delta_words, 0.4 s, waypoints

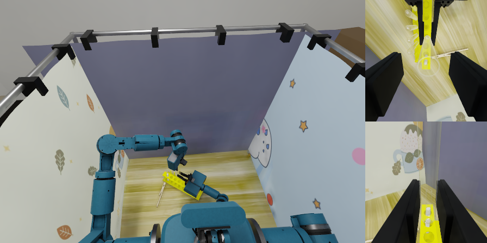R -34 1046 509, -86 0 51, 51 0 86, 15. L -42 937 516, 0 100 1, -48 0 -88, 44. Camera 1258, -1 73 68, 100 2 0

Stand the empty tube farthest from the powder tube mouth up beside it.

R left 4 away 2 tipaway 0 close 6 L right 0 open 1
